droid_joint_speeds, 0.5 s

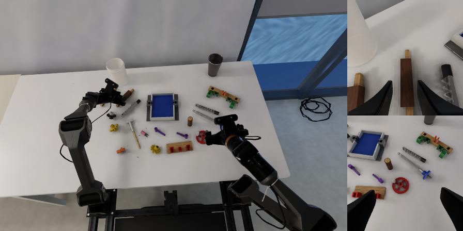R joints 37 45 -41 -21 53 32, 211 -228 234, 68 10 -73, 16 -99 2, 100. L joints 6 130 -89 -65 34 96, 550 247 46, 57 -43 -71, -63 -77 -4, 38. Camera -124 -39 979, 49 0 -87, -5 -100 -3

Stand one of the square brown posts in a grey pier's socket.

[0.00, 0.00, 0.00, 0.00, 0.00, 0.00, 0.00, -0.06, 0.13, -0.15, -0.01, -0.01, -0.09, 0.62]
